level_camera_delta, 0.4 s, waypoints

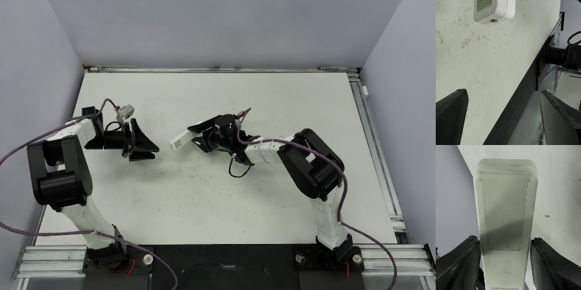R -86 872 560, -60 49 63, 23 86 -45, 36. L -211 826 466, 90 39 21, 41 -91 -7, 58. Camera 945, 0 86 51, 100 1 0

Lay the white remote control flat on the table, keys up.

R472474521521497526464 L476465526502499488501
